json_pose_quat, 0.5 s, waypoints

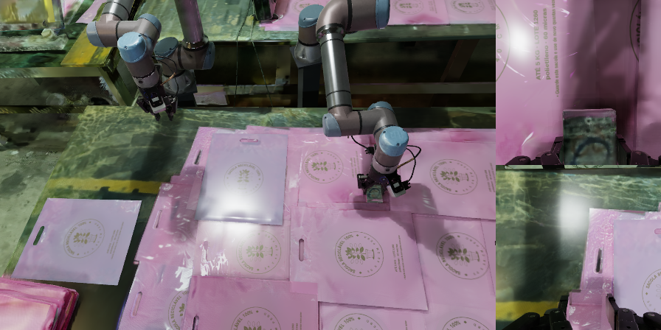R 466 -351 277, 0 0 -100, 32 95 0, 43. L 813 313 33, 0 0 -100, 31 95 0, 57. Camera 1353 -131 1162, -57 2 -82, 20 97 -11
{"right": {"position": [0.466, -0.351, 0.277], "rotation": [0.001, 0.161, 0.987, -0.002], "gripper": 0.043}, "left": {"position": [0.813, 0.313, 0.033], "rotation": [0.001, 0.155, 0.988, -0.002], "gripper": 0.057}}

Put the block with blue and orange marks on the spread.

{"right": {"position": [0.466, -0.350, 0.277], "rotation": [0.001, 0.153, 0.988, -0.002]}, "left": {"position": [0.813, 0.314, 0.026], "rotation": [0.001, 0.154, 0.988, -0.002], "gripper": 0.017}}
